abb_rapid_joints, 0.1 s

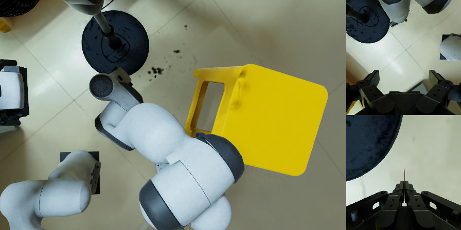R joints -3 16 37 -148 -20 160 54, 340 58 40, -2 4 -100, -73 -68 -1, 2. L joints 0 -41 0 -132 0 90 44, 322 217 451, -2 0 -100, -100 -1 2, 85. Camera 318 -89 1033, -8 -12 -99, 1 -99 12
T_ROB_R: MoveAbsJ [-2.8,15.8,36.9,-148.4,-20.0,160.3,54.1], vmax, fine, tool0;
T_ROB_R: g_MoveTo 1.9;
T_ROB_L: MoveAbsJ [-0.3,-41.4,0.1,-132.4,-0.1,90.0,43.9], vmax, fine, tool0;
T_ROB_L: g_MoveTo 84.9;

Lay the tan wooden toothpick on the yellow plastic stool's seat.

T_ROB_R: MoveAbsJ [-7.6,7.1,41.6,-154.2,-13.9,159.2,48.0], vmax, fine, tool0;
T_ROB_R: g_MoveTo 0.0;
